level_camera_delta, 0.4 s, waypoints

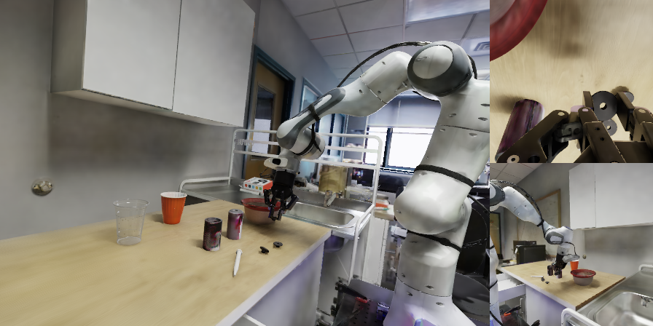R 132 232 842, -19 94 -29, 84 0 -55, 30. Camera 464, 1 6 100, 100 -9 0

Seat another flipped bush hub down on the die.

R385431469544501470470
